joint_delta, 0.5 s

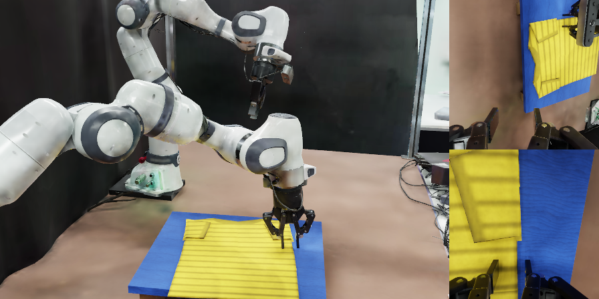R joints 52 51 -10 -67 5 122 -58, 547 30 115, 9 1 -100, 98 20 9, 35. L joints 0 -26 -8 -134 -32 101 1, 378 348 381, -13 -47 -87, 5 -88 47, 46. Camera 668 -1144 765, -24 92 -31, 97 25 0

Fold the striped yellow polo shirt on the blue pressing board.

R497505504508500499500465 L500500500500500500500501
